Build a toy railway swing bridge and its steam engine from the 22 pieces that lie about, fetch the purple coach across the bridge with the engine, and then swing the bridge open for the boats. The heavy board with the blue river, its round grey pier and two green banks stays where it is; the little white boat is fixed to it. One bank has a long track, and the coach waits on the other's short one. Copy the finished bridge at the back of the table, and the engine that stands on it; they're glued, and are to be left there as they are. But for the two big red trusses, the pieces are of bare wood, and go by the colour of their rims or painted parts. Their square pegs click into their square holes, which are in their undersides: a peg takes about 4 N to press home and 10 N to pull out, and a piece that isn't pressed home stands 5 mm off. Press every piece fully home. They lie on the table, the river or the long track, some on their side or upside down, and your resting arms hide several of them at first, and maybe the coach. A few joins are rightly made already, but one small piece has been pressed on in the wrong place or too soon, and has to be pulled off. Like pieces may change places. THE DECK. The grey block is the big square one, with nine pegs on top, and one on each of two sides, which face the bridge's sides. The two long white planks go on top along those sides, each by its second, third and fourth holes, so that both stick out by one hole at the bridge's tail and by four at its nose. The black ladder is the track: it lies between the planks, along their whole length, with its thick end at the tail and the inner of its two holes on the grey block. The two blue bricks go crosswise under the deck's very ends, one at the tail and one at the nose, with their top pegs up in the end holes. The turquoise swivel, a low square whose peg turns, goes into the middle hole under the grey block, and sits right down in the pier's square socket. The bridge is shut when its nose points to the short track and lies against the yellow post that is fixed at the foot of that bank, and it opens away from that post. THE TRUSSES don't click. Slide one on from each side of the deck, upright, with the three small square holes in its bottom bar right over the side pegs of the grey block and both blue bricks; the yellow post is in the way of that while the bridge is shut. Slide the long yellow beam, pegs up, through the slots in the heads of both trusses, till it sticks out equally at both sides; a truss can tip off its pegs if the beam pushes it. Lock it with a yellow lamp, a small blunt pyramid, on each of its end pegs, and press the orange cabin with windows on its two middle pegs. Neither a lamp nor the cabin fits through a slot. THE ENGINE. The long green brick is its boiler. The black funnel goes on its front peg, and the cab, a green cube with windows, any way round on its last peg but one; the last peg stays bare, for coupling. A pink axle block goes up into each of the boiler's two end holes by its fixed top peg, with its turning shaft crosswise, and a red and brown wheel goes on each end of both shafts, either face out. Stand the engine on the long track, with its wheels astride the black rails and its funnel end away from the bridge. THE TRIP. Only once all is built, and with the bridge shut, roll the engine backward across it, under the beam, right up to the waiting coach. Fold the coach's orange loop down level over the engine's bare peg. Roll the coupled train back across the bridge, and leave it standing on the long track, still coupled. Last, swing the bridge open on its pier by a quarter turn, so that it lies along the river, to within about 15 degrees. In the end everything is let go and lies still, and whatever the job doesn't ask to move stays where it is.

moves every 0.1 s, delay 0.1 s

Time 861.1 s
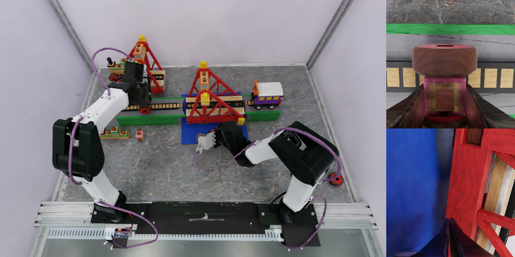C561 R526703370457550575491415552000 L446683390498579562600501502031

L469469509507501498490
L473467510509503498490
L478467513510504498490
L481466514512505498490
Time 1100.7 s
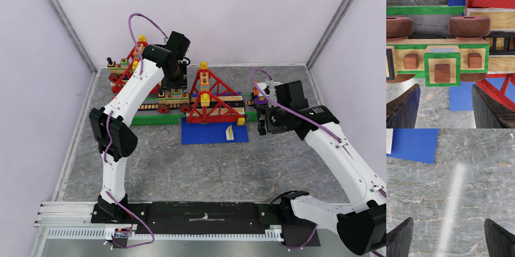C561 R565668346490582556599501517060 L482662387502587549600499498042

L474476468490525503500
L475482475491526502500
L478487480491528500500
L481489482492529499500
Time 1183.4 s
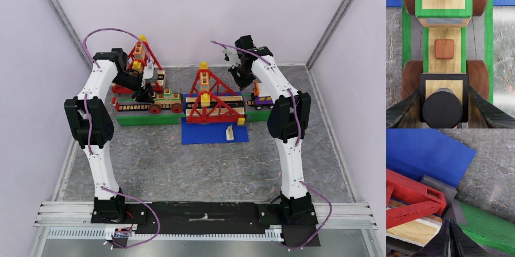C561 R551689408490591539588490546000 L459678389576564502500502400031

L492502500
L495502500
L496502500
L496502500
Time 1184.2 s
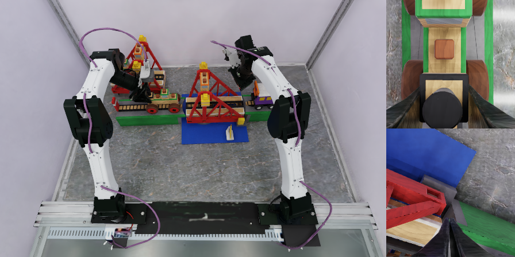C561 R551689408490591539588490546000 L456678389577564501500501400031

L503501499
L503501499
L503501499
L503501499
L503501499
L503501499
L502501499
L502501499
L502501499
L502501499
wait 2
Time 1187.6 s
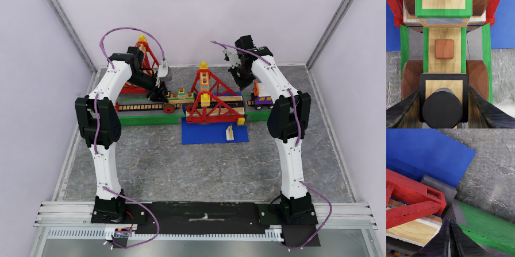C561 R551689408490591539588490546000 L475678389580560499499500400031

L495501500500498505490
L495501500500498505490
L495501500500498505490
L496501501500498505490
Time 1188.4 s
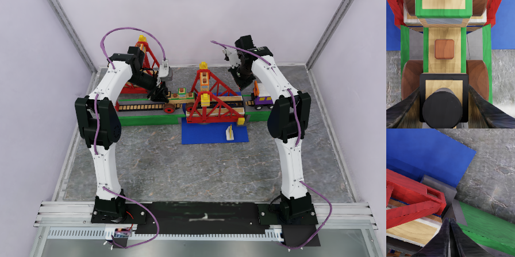C561 R551689408490591539588490546000 L475678389579561500500500400031

L515500500500499504490
L519500501500499503490
L520500502500498503490
L520499502500498503490
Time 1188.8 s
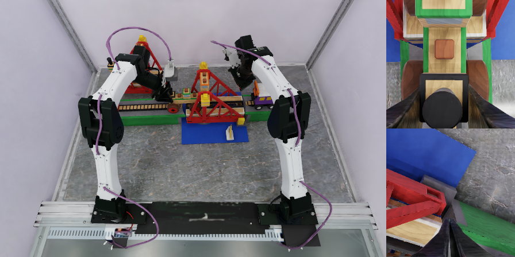C561 R551689408490591539588490546000 L480678389578562499499500400031

L525499502500498503490
L530499502
L533498503
L531498503
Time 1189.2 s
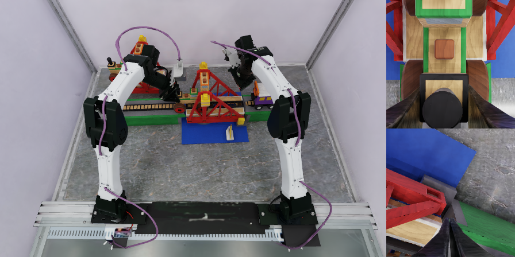C561 R551689408490591539588490546000 L488678389577563500500500400031

L528498503
L519498503
L516498503
L515498502
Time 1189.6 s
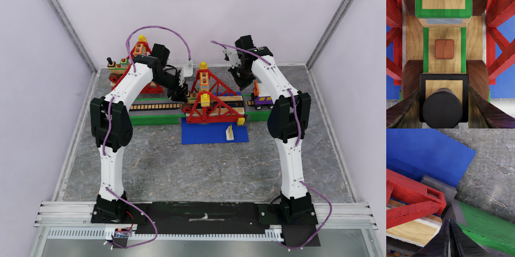C561 R551689408490591539588490546000 L495678389576564500500500400031

L515499502
L515499501
L514499501
L513499501
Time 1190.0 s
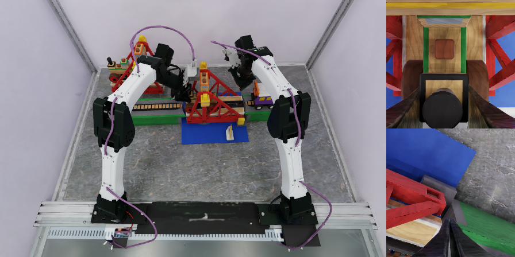C561 R551689408490591539588490546000 L498678389577564500501500400031

L513499501
L511499501
L508499501
L506499501
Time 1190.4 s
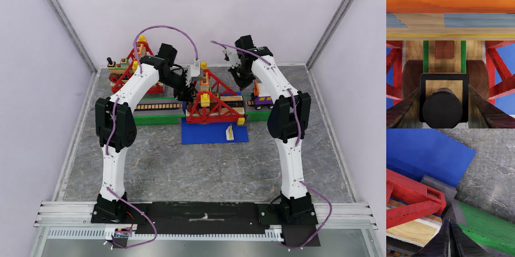C561 R551689408490591539588490546000 L501678389576564501501500400031

L504499501
L503499501
hold
hold
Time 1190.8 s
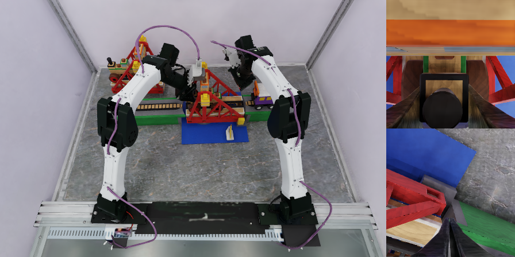C561 R551689408490591539588490546000 L502678389577564500501500400031

hold
hold
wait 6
R499488501501498500500 L500499500500500500508
R498476503502496499500
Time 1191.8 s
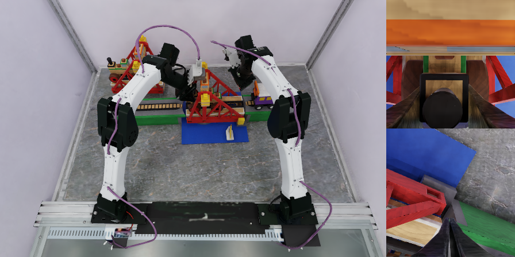C561 R551689408490591539588490546000 L502678389576565500501500400031

R495469508507489497500 L501500500500500500524
R493470513510483495500 L500500500500500500524
R494478511510479493514 L501500500500500500519
R492471514514477493505 L501499501
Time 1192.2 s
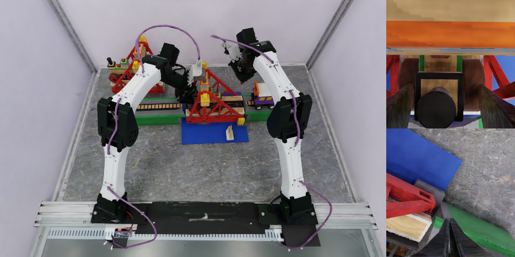C561 R551681411488589545584485552000 L502678389576565500501498400053

R492460517517477496509 L494489503
R493450518520477498500 L487478503
R494441510519479503520 L478466503
R495437504517480507515 L469457501502500499500
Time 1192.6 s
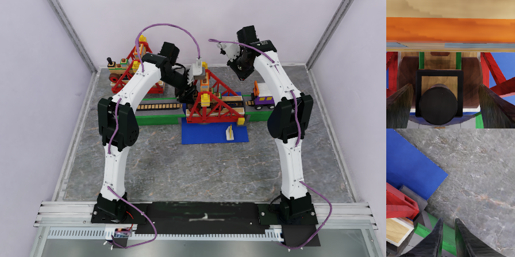C561 R549677415483585550571475566011 L501676389575566499501497400054

R493442492510483514527 L462465492500494502500
R494451483504485519517 L462479482497488506500
R490466473496485521519 L465489471495483508500
R484477464491484522508 L469482469497479509500
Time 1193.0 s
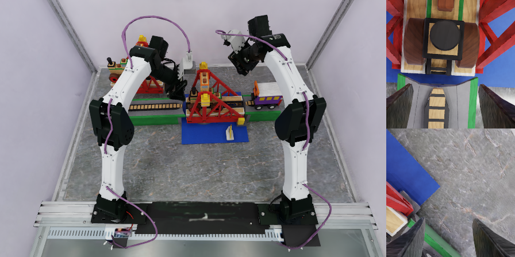C561 R548663415466577554564477573041 L491672386571570500509491401054

R476486458488480521506 L470474477503477508500
R472489455487478520500 L471474483505475507500
R468490456489476519500 L471481484505473507500
R468489458491474518500 L471487484504472507500
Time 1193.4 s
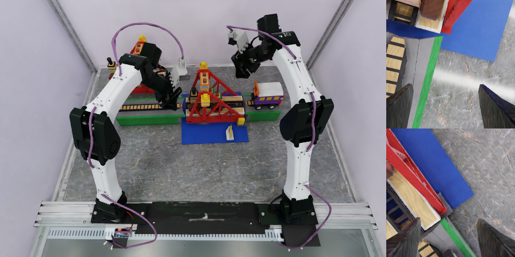C561 R544661406446574540555496583047 L481670375561578509530487405054

R467489462495473517500 L470489485504471506500
R466490464497472516500 L471487486505471505500
R465492469501471516500 L471487486506471504500
R466494473503471516500 L471487486507470504500
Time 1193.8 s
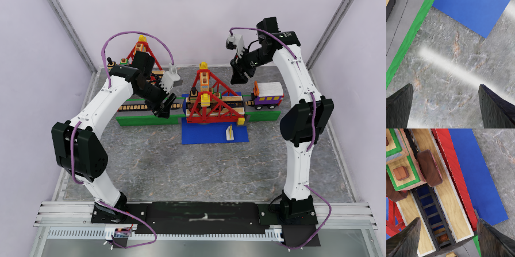C561 R537660397429567522536506593047 L472671367549585520554488417054

R464497476505471516500 L470488486508470503500
R462500478506471516500 L470489486508469502500
R459507482505476513500 L471489486509469501500
R457510485504481511500 L471490487509469501500
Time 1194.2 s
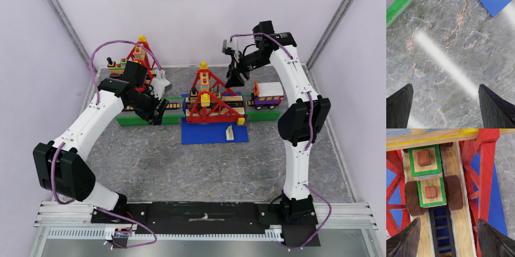C561 R529659393419558508512503599047 L463670358536588532575493435054

R466507488502487509500 L479490495509477500500
R477506491500492507500 L480491497509479500500
R488500495500495506500 L482492498510480499500
R493498497499497505500 L481495495509481499500
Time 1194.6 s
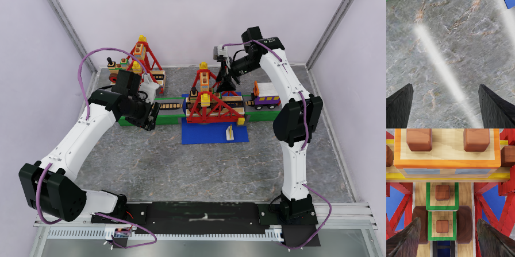C561 R521662390416554500501500600047 L457669353525588541588497453054

R494496496499497505500 L485492498509485499500
R495497495498497504500 L488490502510487498500
R496497496498498504500 L489492503509488498500
R497499497498498502500 L489494501508489499500
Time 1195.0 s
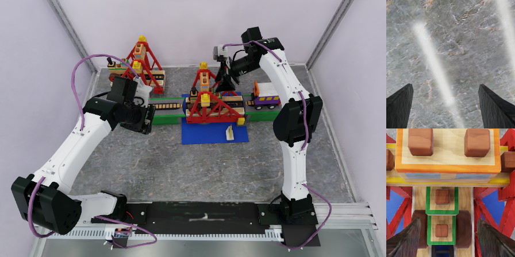C561 R520661390414551499499499600047 L453669349519587546594498465054

R498500498 L489493502509489499500
R500502499 L489492502509490499500
R500503499 L489494501509490499500
R501503498 L490493502508491498500
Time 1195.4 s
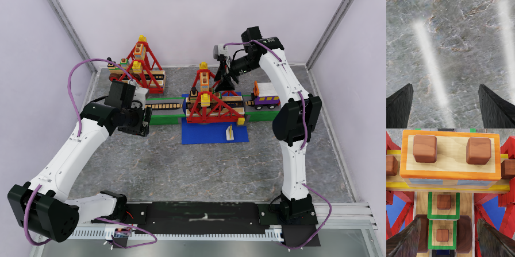C561 R519661390413550498498500600047 L451670347514586549596499473054

L492493504508493498500
L495493506508495499500
L496494507507497499500
L497495507507497499500
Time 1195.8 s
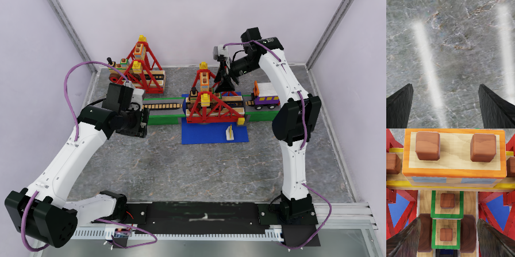C561 R519661389413550497497502600047 L449669346512585551598499478054

L498494507507498499500
L498494507507498499500
L498493507506499499500
L499494507505499499500
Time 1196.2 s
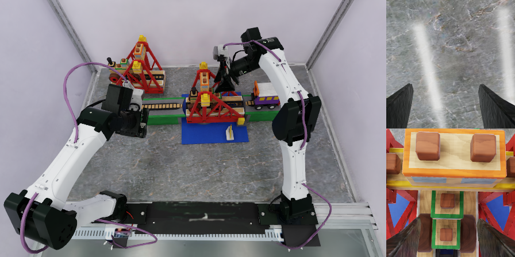C561 R519661389413550497497502600047 L449669346512584553598499479054

L499497505
L499500503
hold
hold
